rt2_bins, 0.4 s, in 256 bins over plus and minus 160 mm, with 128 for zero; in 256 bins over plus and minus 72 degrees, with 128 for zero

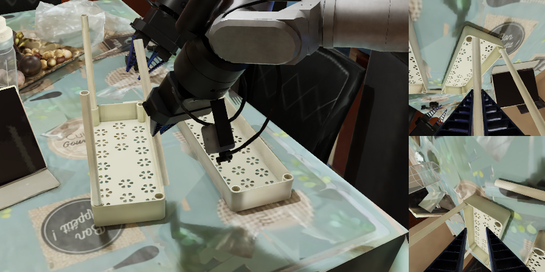R 540 -210 113, 63 28 -72, -76 1 -65, 33. L 545 166 186, 33 -38 -86, 89 43 15, 14. Camera 653 883 655, -21 -81 -55, -97 24 3

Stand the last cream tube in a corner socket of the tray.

0 108 117 117 87 133 168 175 142 116 119 115 135 147 255
